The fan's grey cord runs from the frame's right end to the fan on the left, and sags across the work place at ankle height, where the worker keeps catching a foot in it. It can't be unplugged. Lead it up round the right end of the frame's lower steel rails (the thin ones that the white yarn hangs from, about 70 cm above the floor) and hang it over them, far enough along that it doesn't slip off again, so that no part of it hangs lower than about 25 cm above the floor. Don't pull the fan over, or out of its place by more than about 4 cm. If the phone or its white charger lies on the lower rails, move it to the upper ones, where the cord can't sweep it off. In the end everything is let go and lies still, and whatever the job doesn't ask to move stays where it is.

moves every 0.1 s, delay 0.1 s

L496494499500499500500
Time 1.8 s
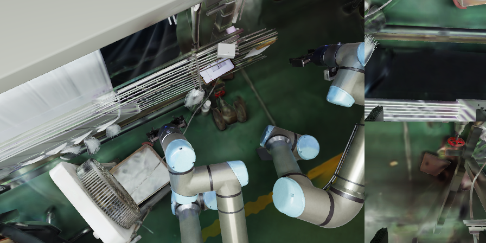C580 R621721359480588543409500458088 L480716287477587544412500453088

L486479494501496500500
L472457487502491501500
L460437478503486502500
L451423468503483503500
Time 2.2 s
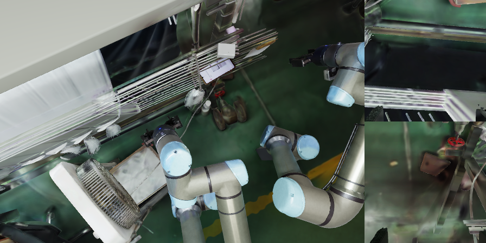C580 R621721359480588543409500458088 L471703283472586543417500445088

L446414457504480503500
L446411446504479503500
L450412438504478503500
L458419434503480504500
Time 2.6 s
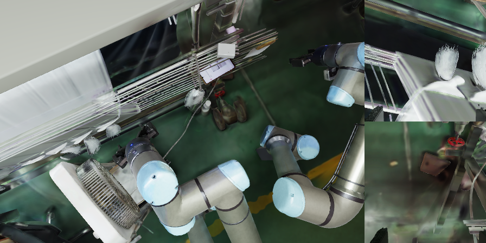C580 R621721359480588543409500458088 L452671264458582538434501425088

L467428435502481504500
L477441441501484503500
L485456453501487502500
L492474470501492502500
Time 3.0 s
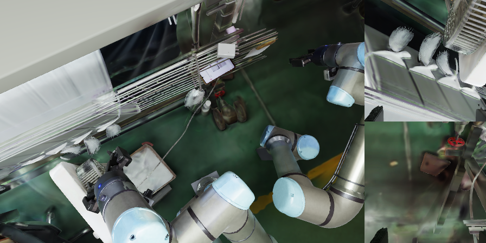C580 R621721359480588543409500458088 L442647242447579529452500412088

L496489487501497501500
L498497497
L499499500
hold
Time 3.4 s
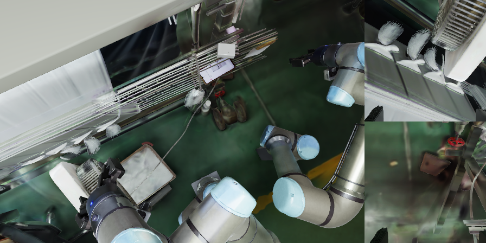C580 R621721359480588543409500458088 L441645239445579529454500411088

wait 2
R498501501
R494504502500500499500
R486508504501499497500
R478513506502498496500
R468516507503498495500
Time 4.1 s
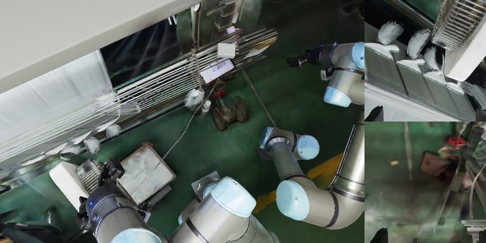C580 R617723361482588544410503457088 L441645239445579529454500411088

R460517507505499495500
R450517505507499496500
R443517500509499498500
R436516494510498500500
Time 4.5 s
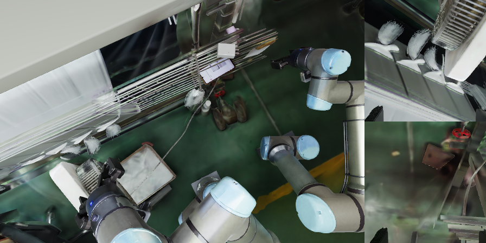C580 R600729362486585551411511456088 L441645239445579529454500411088

R431514486512499502500
R428512478512499504500
R429510469513499507500
R433507462512498509500
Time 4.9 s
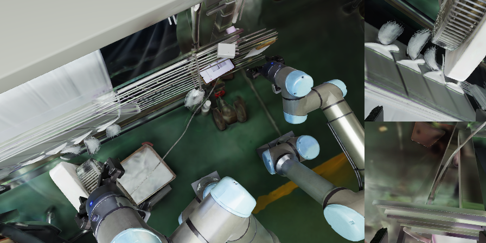C580 R574734355481575563411514457088 L441645239445579529454500411088

R440505457511498512500
R447503454509499512500
R457503455507499512500
R467501460506499511500
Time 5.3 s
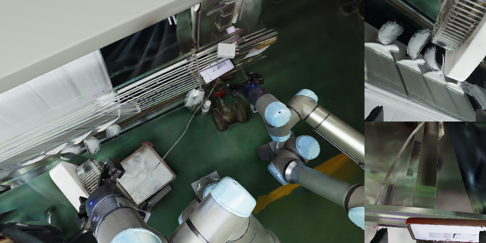C580 R554735339469563572410506456088 L441645239445579529454500411088

R478501469504498509500
R487500480502499506500
R495501492
R499501498
